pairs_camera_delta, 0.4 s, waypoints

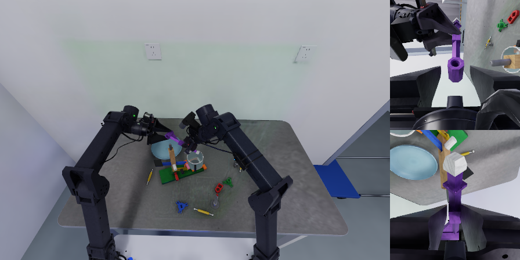R -47 62 691, -66 37 65, -41 55 -73, 16. L -121 18 707, 97 19 18, -26 69 67, 43. Camera 849, 0 -70 -71

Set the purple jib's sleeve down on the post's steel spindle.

R: position x=+0 y=+0 z=+0 grip=-16 | L: position x=+5 y=+1 z=+2 rotation rx=+0.5 ry=-1.0 rz=+0.3 grip=-43
